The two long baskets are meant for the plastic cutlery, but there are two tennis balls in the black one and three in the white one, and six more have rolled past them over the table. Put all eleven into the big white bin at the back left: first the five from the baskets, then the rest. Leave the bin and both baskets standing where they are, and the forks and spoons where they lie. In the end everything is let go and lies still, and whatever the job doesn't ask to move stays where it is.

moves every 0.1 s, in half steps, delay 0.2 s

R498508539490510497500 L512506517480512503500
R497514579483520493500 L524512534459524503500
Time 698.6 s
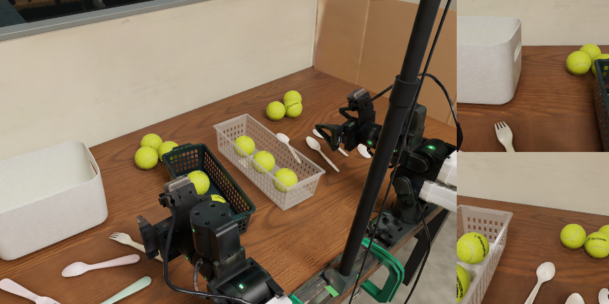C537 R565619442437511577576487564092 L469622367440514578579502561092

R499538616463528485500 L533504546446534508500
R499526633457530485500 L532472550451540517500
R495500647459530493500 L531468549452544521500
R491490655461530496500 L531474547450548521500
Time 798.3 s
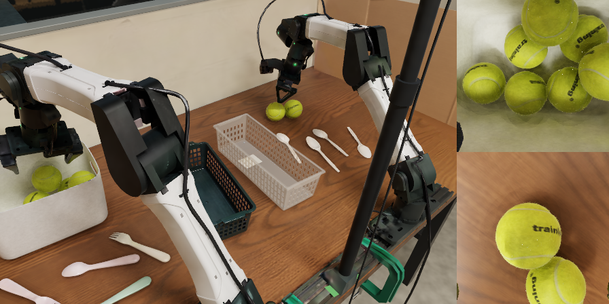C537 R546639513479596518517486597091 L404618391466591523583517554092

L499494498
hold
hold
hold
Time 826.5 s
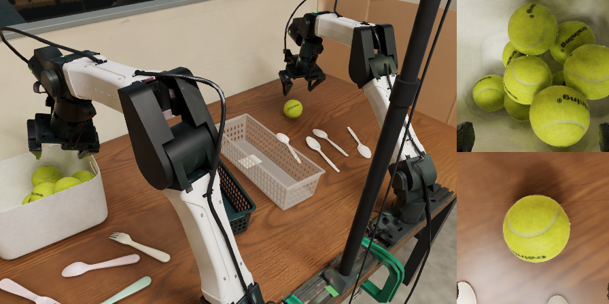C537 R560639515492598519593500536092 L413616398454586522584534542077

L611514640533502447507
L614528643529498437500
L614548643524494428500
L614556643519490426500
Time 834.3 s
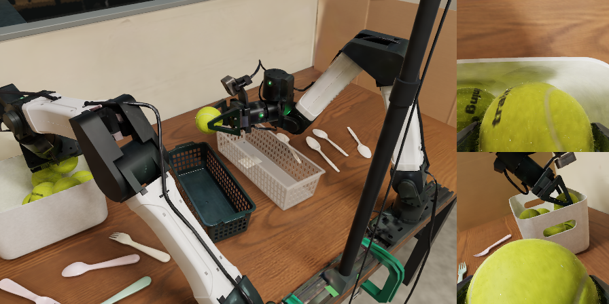C537 R486613427406500466467525591065 L401633417486579560589484542064

R487482487499492503490 L502486499
R490488489499494503490 L499486498
R494494489 L497486497
R498500494 L497488497501498502514
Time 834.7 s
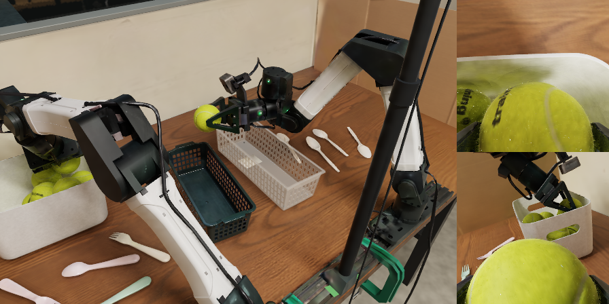C537 R485611427407499464465525590065 L402633417488578561590483540064

L497488497501498502514
L499488498501498502512
L499488498
L499494498
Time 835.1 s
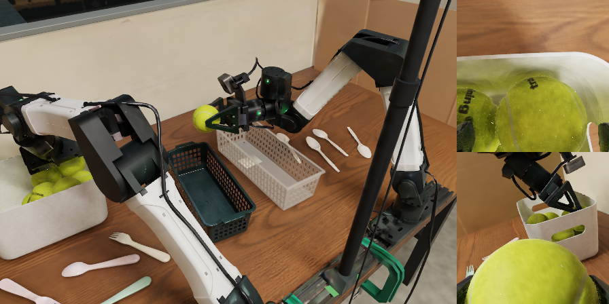C537 R485611426407499463464526590065 L402632417488578561590483539077

hold
L506476485496496501500
L511444471495496504500
L519434451479490520500
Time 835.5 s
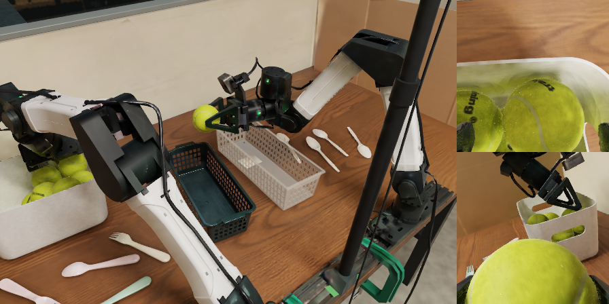C537 R485611426407499463464526590065 L402630417487577562590483539077

L518434441467486534500
L520456434453486541515
L523480437443486543515
L527498432436486541508
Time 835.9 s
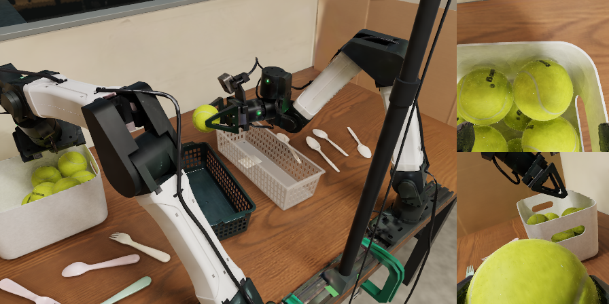C537 R485610426407499463464526590065 L405619409477580555589495545081

L528500421431484540500
L510500437449488530500
L495498460467490522500
L490506476481494513500
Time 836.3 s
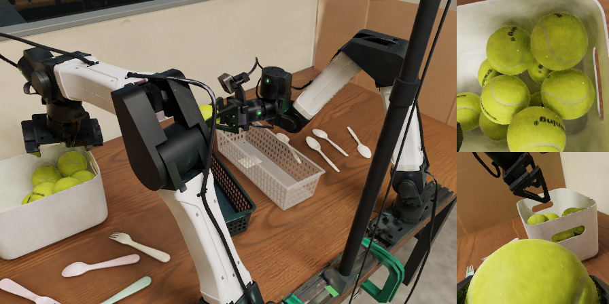C537 R485610426407498463464526590065 L412615401460586531586523546092

L497512484485496505500
L499510492489498504500
L499506496491500503500
L502506499492500503500
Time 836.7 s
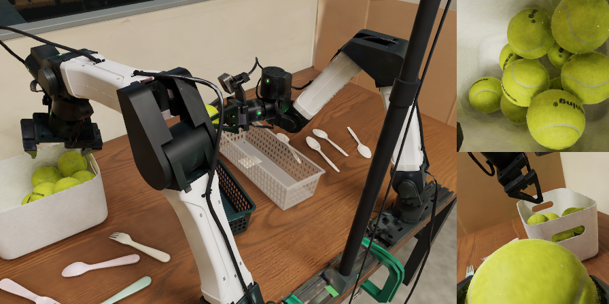C537 R485610426407498463464526590065 L411615397454586523583532546092

L503506501
L501506502
L500506500
L500506500
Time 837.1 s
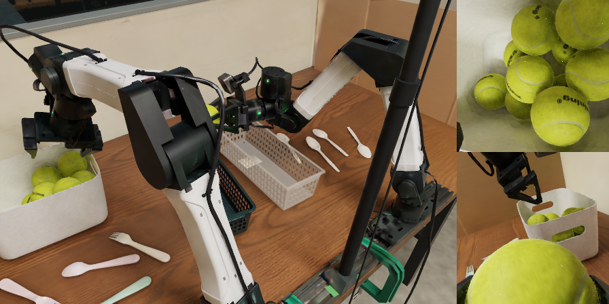C537 R485610426407498463464526590065 L411615396452585520582535545092

L499506503
L499504503
L499504503
L499504503
L499504503
L499504503
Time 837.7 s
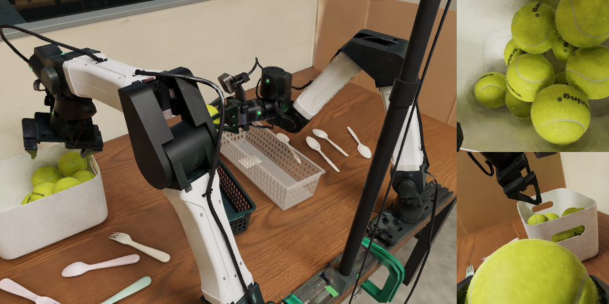C537 R485610426407498463464526590065 L411615396452586520582535545092

L499504503
L499504503
L499504503
L499504503
L499502503
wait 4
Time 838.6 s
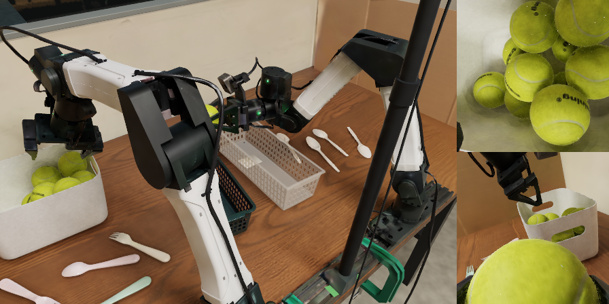C537 R485610426407498463464526590065 L411616396453586519582535545092

L539490514520500489500
L577484527537500477500
L609478535553498463500
L622462537562496453500
L620454537564494445500
L620458535559494438500
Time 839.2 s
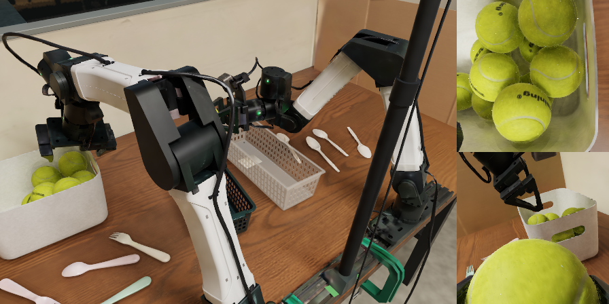C537 R485610426407498463464526590065 L420617400462587531585519549092

L620468535553496431500
L619470533549498426500
L618466532543500422500
L622462528538502419500
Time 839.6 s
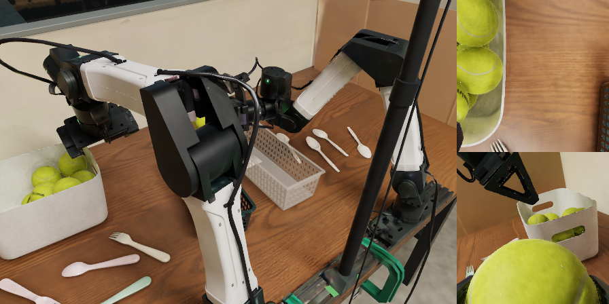C537 R485610426407498463464526590065 L435612405485583553583482552092

L625460525529506416500
L629460524522510414500
L628458528516514416500
L623458532512518416500
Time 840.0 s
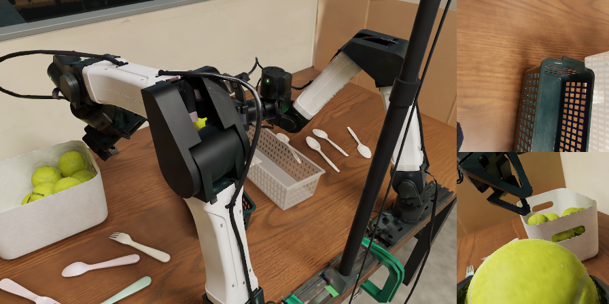C537 R485610426407498463464526590065 L451610410516574565569445547092

L616460537505520422500
L610458537502522432500
L574462525505516454500
L539466514508508474500
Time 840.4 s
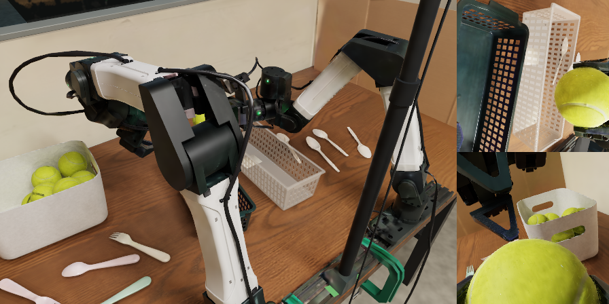C537 R485610426407498463464526590065 L470607414549561562545421542092

L515474506507502485500
L507480502505500490500
L506484500503498490500
L506486500503498490500
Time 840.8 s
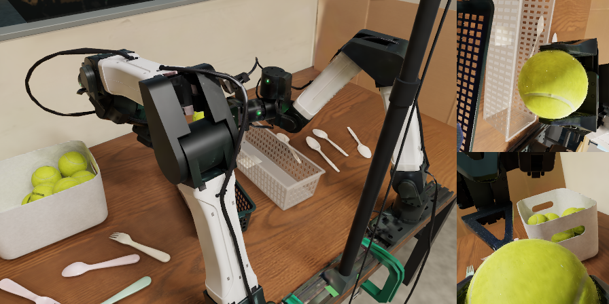C537 R485610426407498463464526590065 L476605417559554560537416539092

L504488499502500493500
L502492499
L500494500
hold
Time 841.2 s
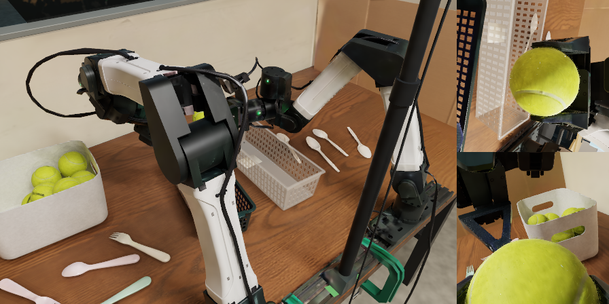C537 R485610426407498463464526590065 L477603417561551560534414539092

hold
hold
hold
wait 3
L522516522
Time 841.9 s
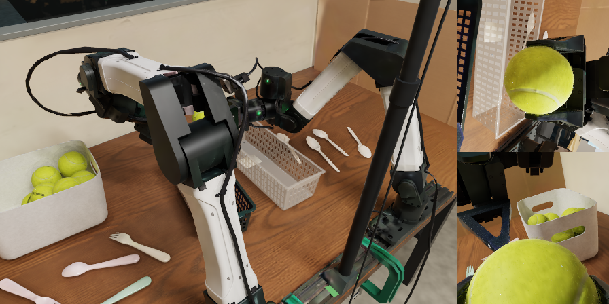C537 R485610426407498463464526590065 L477602417561551561533414538092

L545528546
L561542549495500498500
L565552537484496491500
L550548528483492493500
L539544523484490495500
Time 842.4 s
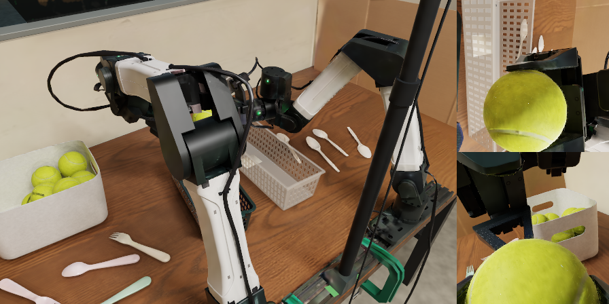C537 R485610426407498463464526590065 L483605426562548562538413531092

L526534508485490494500
L513526495485492494500
L503520490489492498500
L503516490492494501500
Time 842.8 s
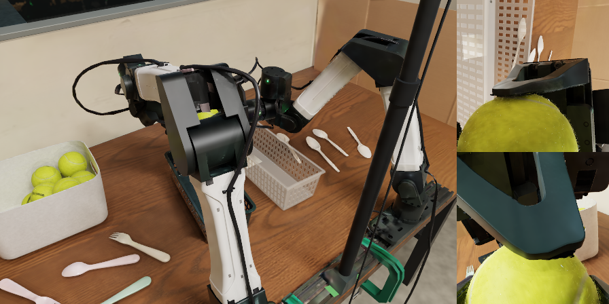C537 R485610426407498463464526590065 L489609430562549562535413533092

L503516490492494501500
L503514490492496501500
L502506493
L502498495
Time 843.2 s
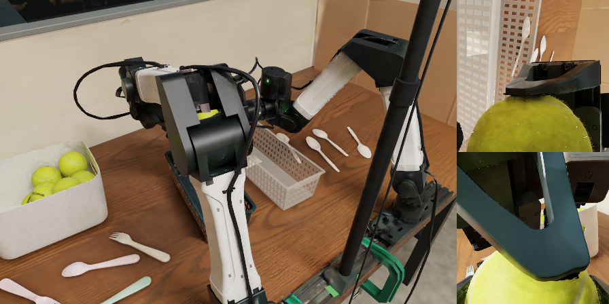C537 R485610426407498463464526590065 L489611430562550561533413537092

L505496496
L505494496
L503492497
L501492497
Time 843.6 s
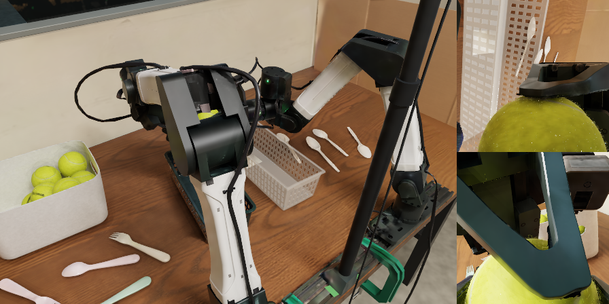C537 R485610426407498463464526590065 L489612430561551561534414539092

L499496498
hold
hold
hold
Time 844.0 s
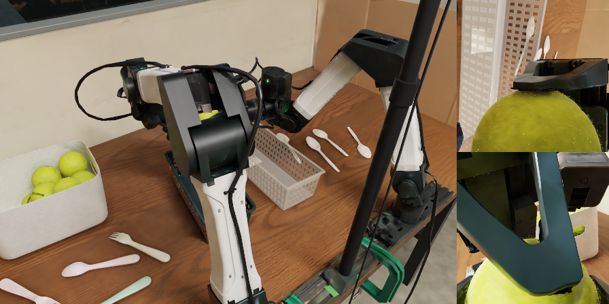C537 R485610426407498463464526590065 L489612429561551561534414539092

L498498501503500501460
L500498500503500501460
L500498500502500499460
L498500501502500499460
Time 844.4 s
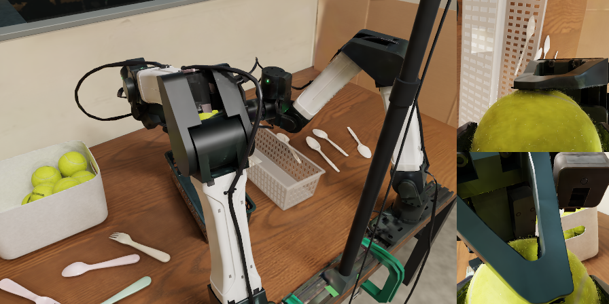C537 R485610426407498463464526590065 L489612429561551561534414539068

L498500501502500499460
L500500500502500499460
R500500500500500500529
R500500500500500500529
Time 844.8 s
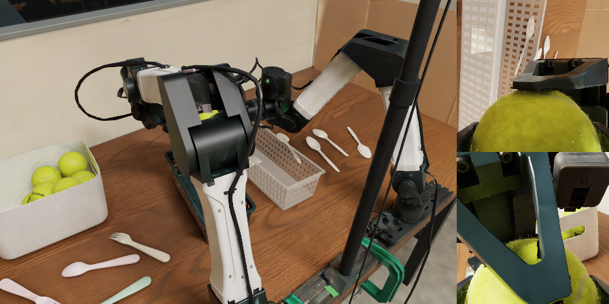C537 R485610426407498463464525590065 L489612429561551561534414539065

R500500500500500500523
hold
hold
hold
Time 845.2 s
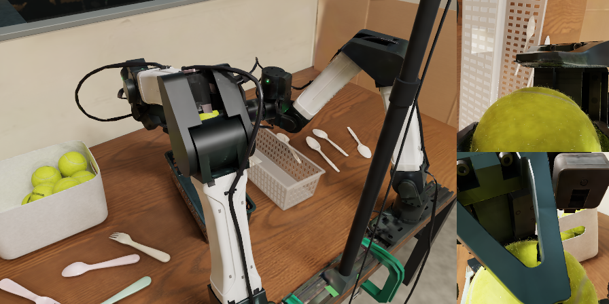C537 R485610426407498463464525590091 L489612429561551561534414539065

R539502521499508498500 L473478477501492502490
R579502539499518496500 L446460453499482504490
R621506564499538485500 L405452431498468513490
R642494587502552482500 L374452427500456525490
R641486591507562478500 L355480435493450534490
R634492596511568475500 L347506440485446537490
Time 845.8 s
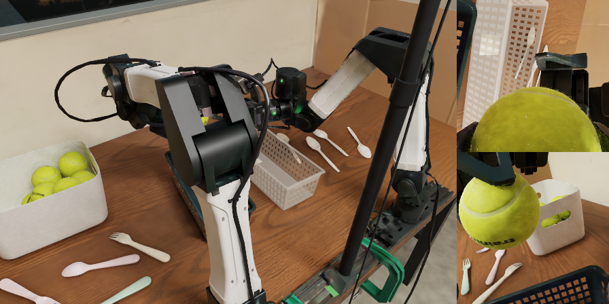C537 R497613431404504473475531592091 L480605422552552568531415542065

R627502594511572471500 L339528449475444538490
R624506597512572468500 L332534454472442541490
R621510596511572465500 L325532458468444543490
R624512597509574463500 L317526459464444544490
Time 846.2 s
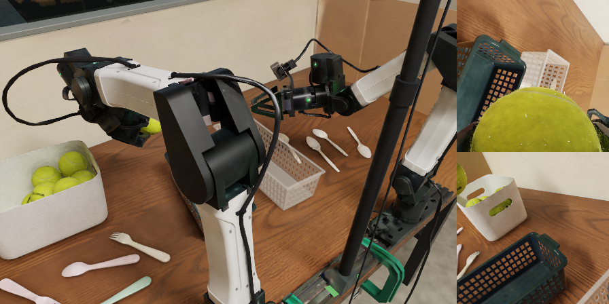C537 R518611445402520505512532594091 L456604412522562575532423554065

R624510597508572461500 L309528461460446543490
R625502601509572459500 L309538455455448541490
R627490605509572457500 L310542451450452538490
R630484604509572457500 L311540446447454537490
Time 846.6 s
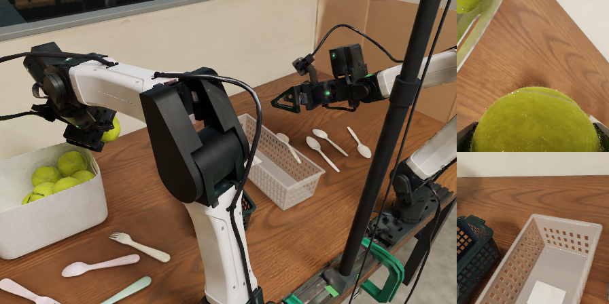C537 R537614457417541537550528582091 L431606407489573567531438572065

R637484604505570458500 L310540444447458537490
R642486600501570460500 L313544441446462535490
R630492591499562465500 L324568442448466533490
R620500580497554467500 L335590444449470530490
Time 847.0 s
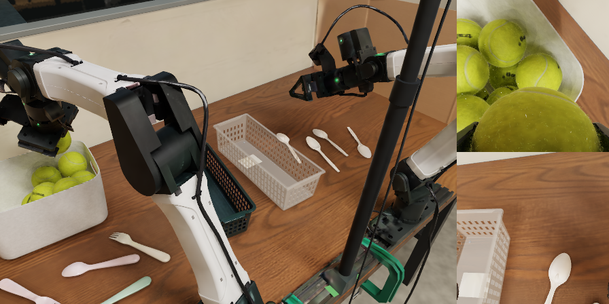C537 R555614472445558561580514559091 L404610401465582545521460589065

R584502549499536477500 L371614451451476523490
R551500527501520485500 L400626456455480515490
R529500509501510491500 L431616466463486510490
R523500507500506494500 L449602473473490507490
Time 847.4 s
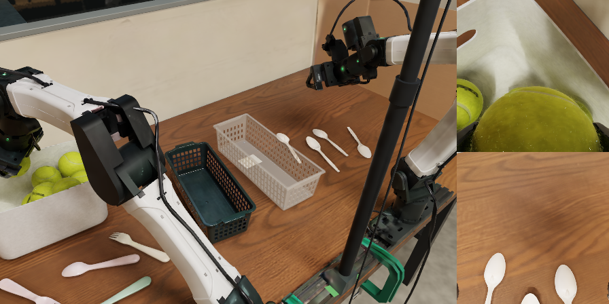C537 R569613483469565570593504538091 L382624396452584523513481597065

R521500506500506494500 L463584477480492503490
R518502504498506494500 L471582478483494499490
R514500504 L478570478485494499490
R510500503 L480550477485494501490
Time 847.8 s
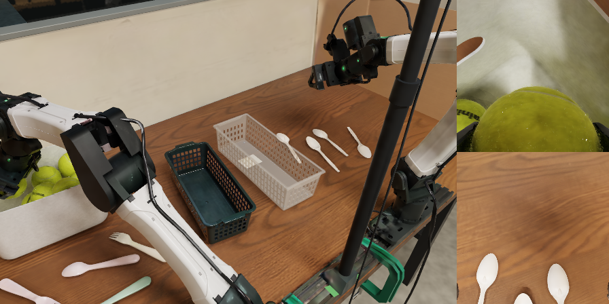C537 R571613483472565570593502536091 L377637396450585514511490599065

R505500502 L483536476485494501490
L484532478488494502490
L484532478488496502490
L484532478488496502490
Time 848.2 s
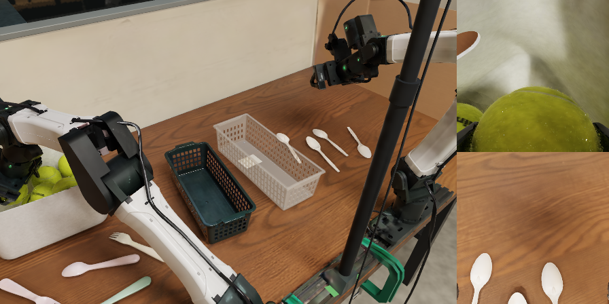C537 R572613484474566571594501534091 L376641395450586513511491599065

L489530480489496499490
L491520486492496501490
L494504496
hold
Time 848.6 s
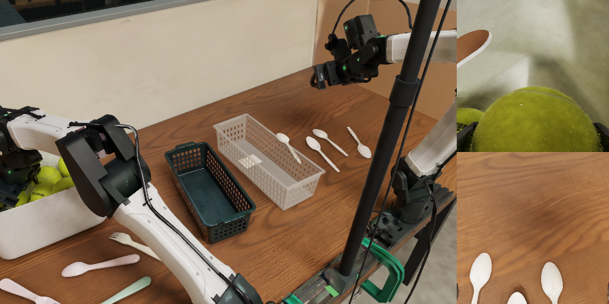C537 R572613484474566571594500534091 L375645393450586508509495600065

L502496506502502499514
L502494506502502499513
L502494506502502499512
L502498506
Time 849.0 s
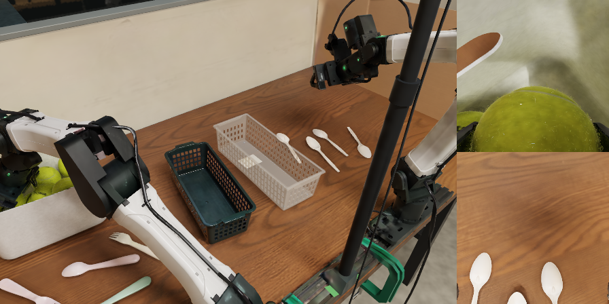C537 R572613484474566571594500534091 L374645392449586507508497600071

L506502504
L506504504
L509460501503506501500
L515416499504510505500
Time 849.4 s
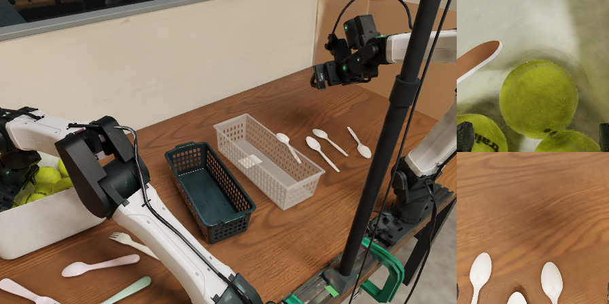C537 R572613484474566571594500534091 L374644392449586507508497600077

L534368495501532508515
L551316493501552515515
L573296486501568521507
L591316475499578522500
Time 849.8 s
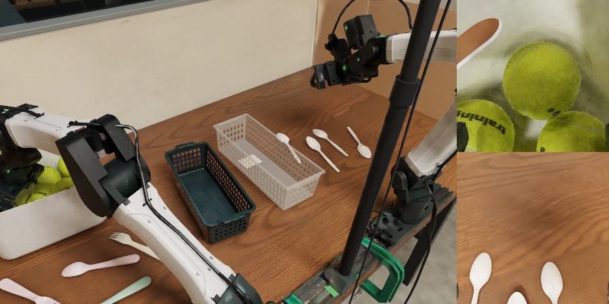C537 R572613484474566571594500534091 L378641391453588508516500599088

L607366466494582521500
L615404465490584520500
L631420462490582520500
L637416462493582523500
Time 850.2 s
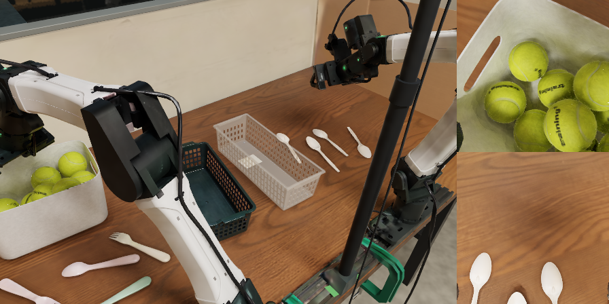C537 R572613484474566571594500534091 L391614387450583525550504586092

L597430475498558520500
L554452490503536516500
L525486498502518506500
L516506497500510500500
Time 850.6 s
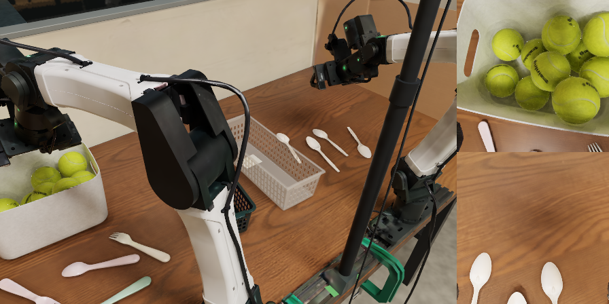C537 R572613484474566571594500534091 L408602382453579539576514564092

L513500495
L513500495
L511494494
L507488496
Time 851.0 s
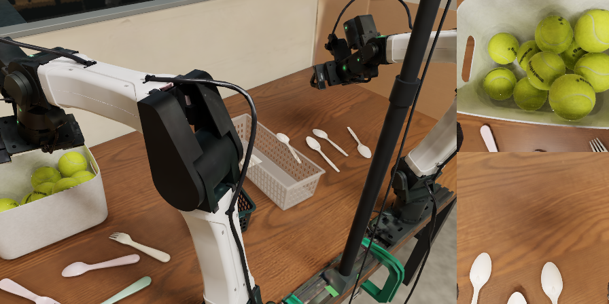C537 R572613484474566571594500534091 L410603382455580540579515559092

L504484499
L502488499
hold
hold
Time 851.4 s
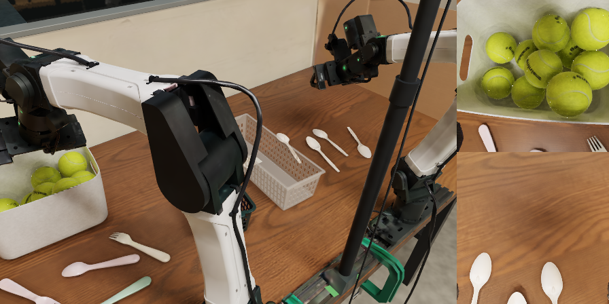C537 R572613484474566571594500534091 L411602382455579542579514559092

hold
hold
hold
hold
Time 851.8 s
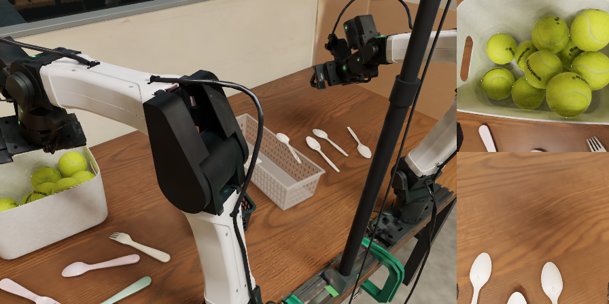C537 R572613484474566571594500534091 L411601382455579542579514559092

hold
hold
hold
hold
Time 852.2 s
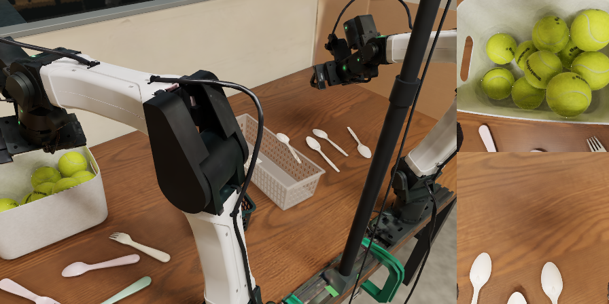C537 R572613484474566571594500534091 L411601382455579542579514559092

hold
hold
hold
hold
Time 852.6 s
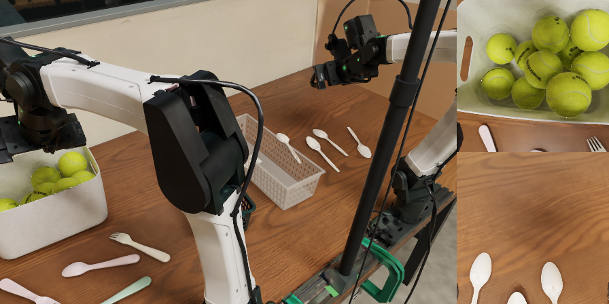C537 R572613484474566571594500534091 L411601382455579542579514559092

done
